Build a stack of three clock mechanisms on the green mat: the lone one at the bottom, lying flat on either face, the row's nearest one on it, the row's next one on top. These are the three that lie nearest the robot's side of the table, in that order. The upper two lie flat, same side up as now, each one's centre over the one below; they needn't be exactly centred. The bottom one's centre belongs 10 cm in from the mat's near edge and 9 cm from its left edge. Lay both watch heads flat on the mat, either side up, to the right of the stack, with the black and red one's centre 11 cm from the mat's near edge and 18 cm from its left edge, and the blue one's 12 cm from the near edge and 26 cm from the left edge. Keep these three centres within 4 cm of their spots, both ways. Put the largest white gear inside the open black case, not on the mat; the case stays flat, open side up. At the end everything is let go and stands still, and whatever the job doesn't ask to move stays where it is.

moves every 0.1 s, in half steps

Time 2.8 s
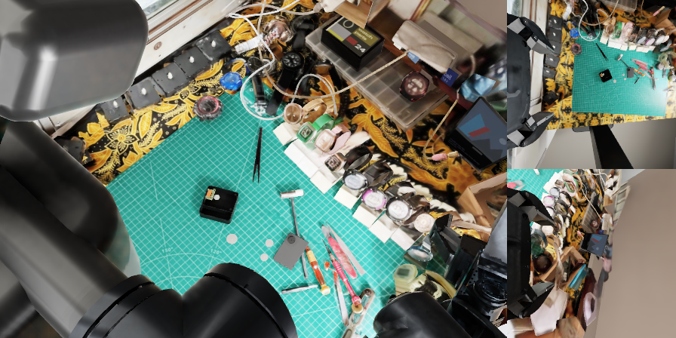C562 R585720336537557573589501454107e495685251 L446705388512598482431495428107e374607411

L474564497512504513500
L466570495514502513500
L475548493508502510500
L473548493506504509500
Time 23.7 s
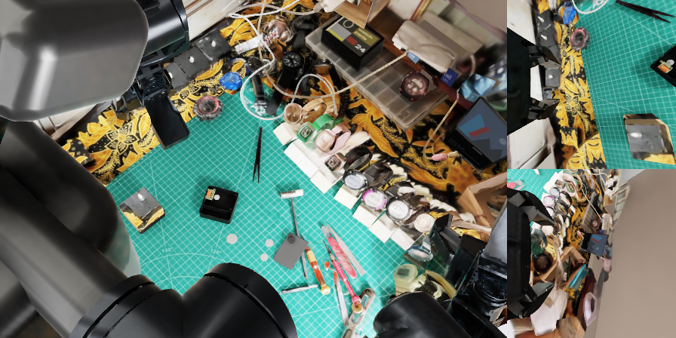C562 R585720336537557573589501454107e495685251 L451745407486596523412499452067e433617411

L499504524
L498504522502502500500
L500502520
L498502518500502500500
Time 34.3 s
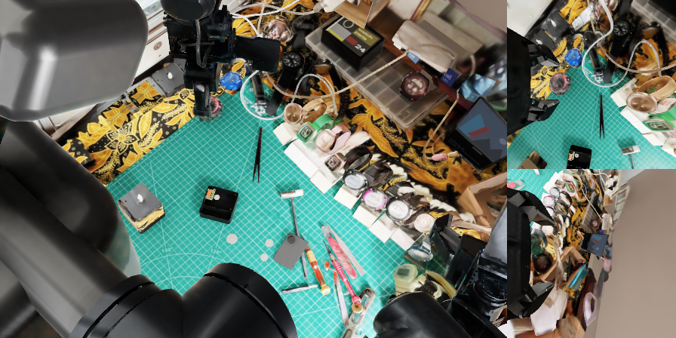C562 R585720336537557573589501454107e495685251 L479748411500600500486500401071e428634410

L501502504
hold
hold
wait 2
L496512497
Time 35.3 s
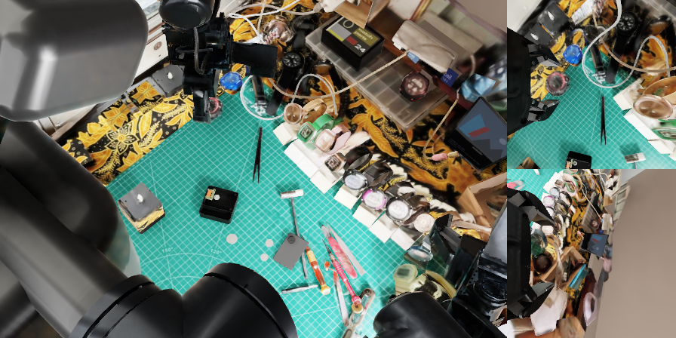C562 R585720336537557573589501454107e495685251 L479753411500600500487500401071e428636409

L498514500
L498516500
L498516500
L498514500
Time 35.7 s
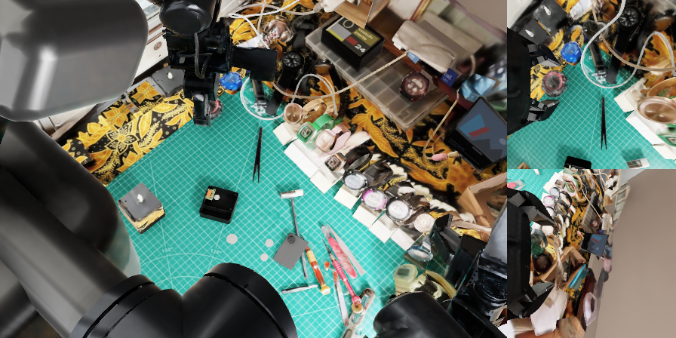C562 R585720336537557573589501454107e495685251 L479756411500600500487500401071e429638408

L498512498
L500506500500500500460
L500502500500500500460
L500500500500500500460
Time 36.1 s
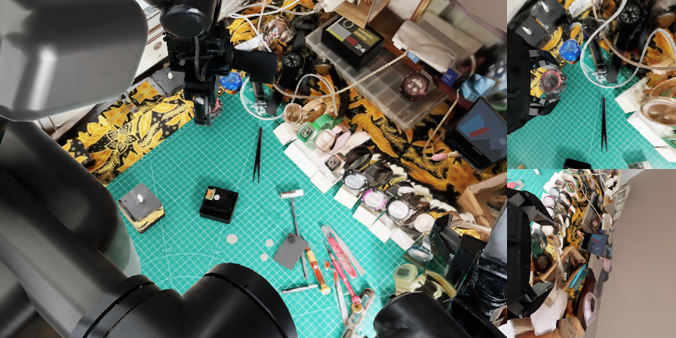C562 R585720336537557573589501454107e495685251 L478757411500600500487500401058e429639407

L500500500500500500460
L500500500500500500460
L500500500500500500460
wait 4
L498470498
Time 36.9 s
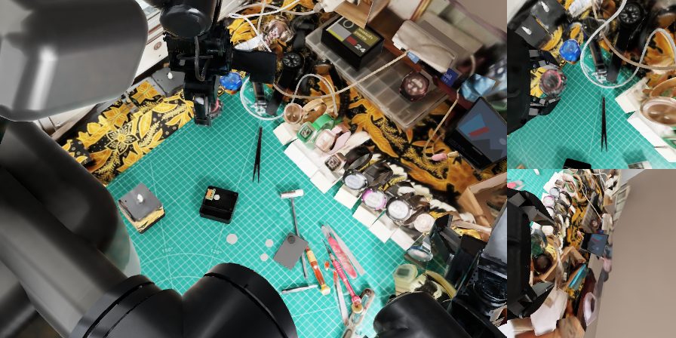C562 R585720336537557573589501454107e495685251 L478757411500600500487500401058e429639407

L499442494
L501444472
L500462447
L492476427
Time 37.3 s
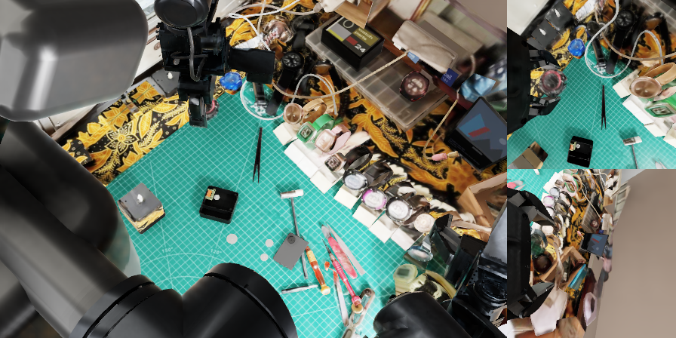C562 R585720336537557573589501454107e495685251 L477748403500600501488501401058e426634410

L495484452
L494492450
L492494439
L489496422
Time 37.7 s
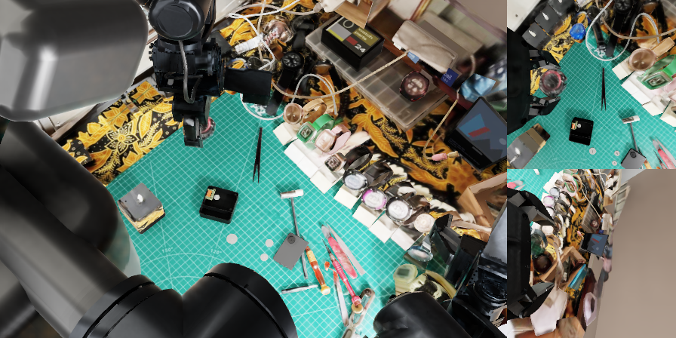C562 R585720336537557573589501454107e495685251 L475746392500600501488501401058e424636410

L494498448
L494500448
L494498438
L489498420
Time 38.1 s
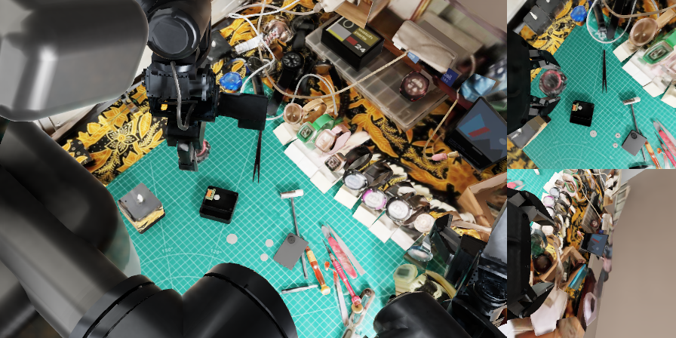C562 R585720336537557573589501454107e495685251 L474746380500600501488501401058e424639409

L494498446
L494500446
L494500438
L487500420
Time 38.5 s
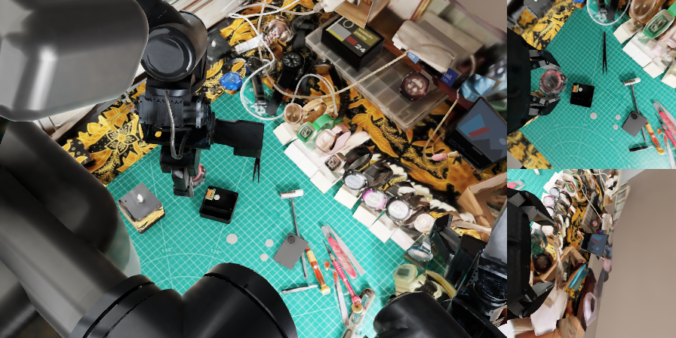C562 R585720336537557573589501454107e495685251 L473746370500600501488501401058e424642408

L492500446
L492502446
L492504437
L485504420
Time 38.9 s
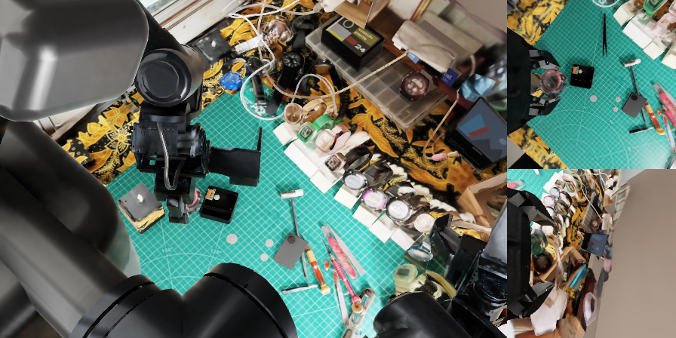C562 R585720336537557573589501454107e495685251 L471746357501600501488501401058e426647405

L488504445
L490516455
L494524460
L490524459
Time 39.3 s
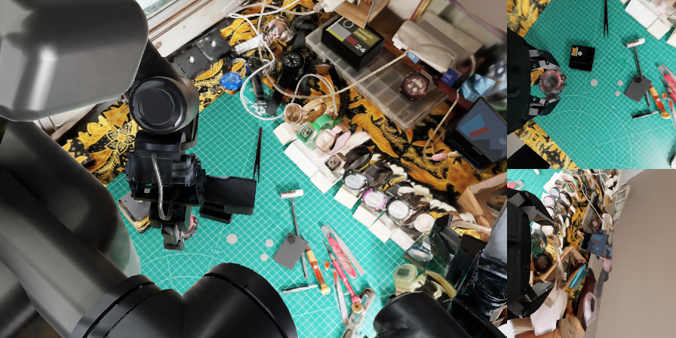C562 R585720336537557573589501454107e495685251 L470749348501600500488500401058e428651402

L492520468e513514486
L494516476
L496510487
L499512496
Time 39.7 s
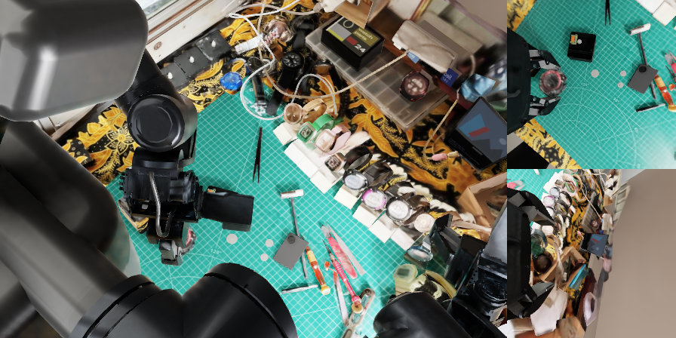C562 R585720336537557573589501454107e495685251 L468752343500600500487500401058e430653399

L500514498
L498516498
L498516498
L498514500
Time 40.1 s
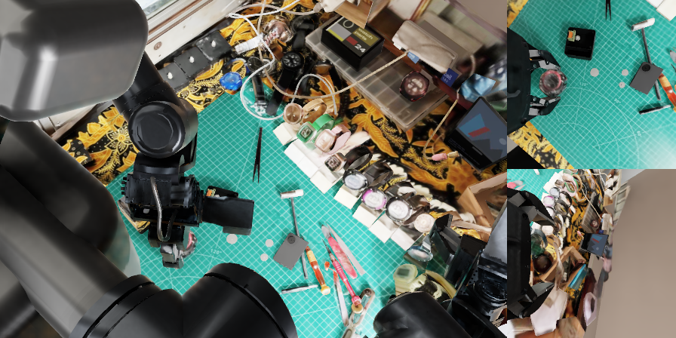C562 R585720336537557573589501454107e495685251 L469756343500600500487500401058e430655398

L498514500
L500508500
hold
hold
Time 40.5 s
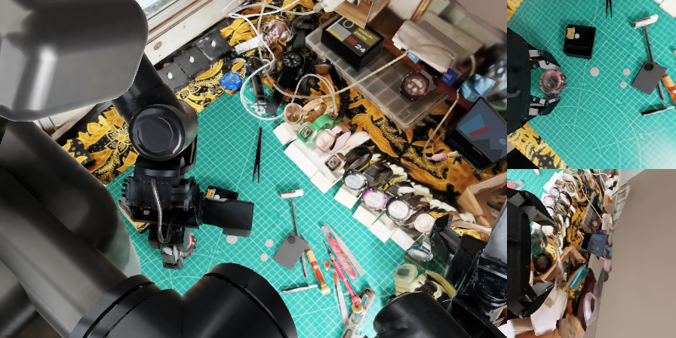C562 R585720336537557573589501454107e495685251 L469757343500600500487500401058e430655397

hold
L500500500500500500519
L500500500500500500519
L500500500500500500517
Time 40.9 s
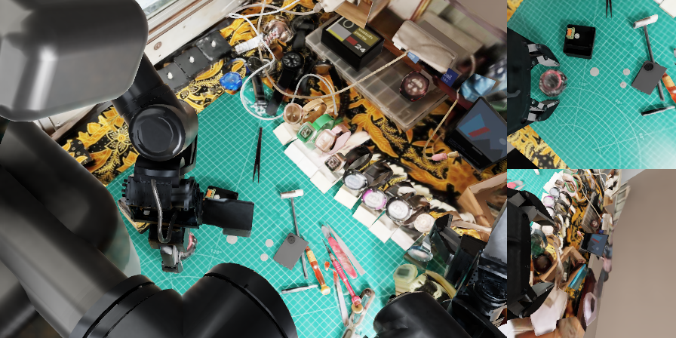C562 R585720336537557573589501454107e495685251 L469757343500600500487500401073e430655397

L500500500500500500505
hold
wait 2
L500472500
L500446502
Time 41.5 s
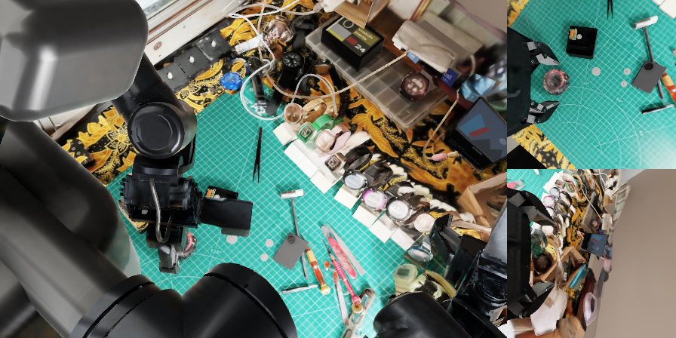C562 R585720336537557573589501454107e495685251 L468754342500600500487500401075e430654399

L512450531499502496486
L521466559499500496486
L522472574501498496490
L524480574
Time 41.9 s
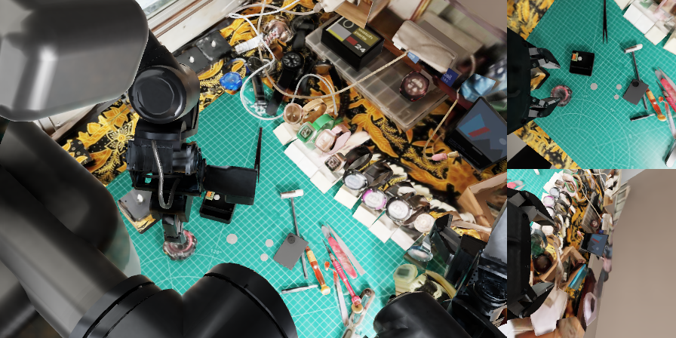C562 R585720336537557573589501454107e495685251 L471747352501600498487498401063e427648404

L522490576
L523494580503500496500
L516494552
L515494550
